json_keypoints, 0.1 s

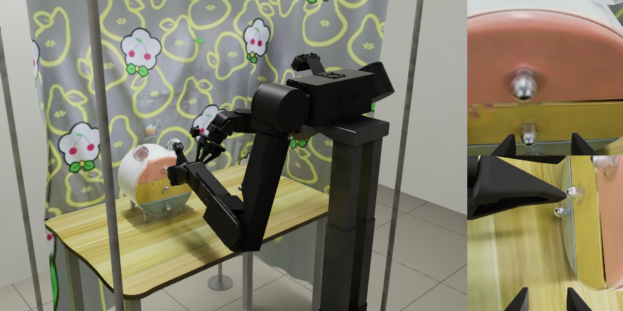R 450 141 227, 21 52 -83, 98 -15 15, 24. L 473 238 194, 91 -15 -39, -16 -99 1, 34. Camera -940 1160 878, 72 -61 -34, -65 -76 0
{"right": {"points": [425.0, 78.5, 326.0, 428.7, 144.6, 223.6, 471.3, 137.9, 230.0]}, "left": {"points": [363.7, 256.1, 239.9, 468.8, 211.8, 194.0, 477.2, 264.9, 193.4]}}

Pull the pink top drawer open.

{"right": {"points": [425.0, 78.5, 325.9, 427.3, 144.9, 223.2, 472.6, 137.7, 230.1]}, "left": {"points": [364.7, 265.0, 252.3, 470.5, 221.6, 207.0, 478.7, 274.5, 207.1]}}
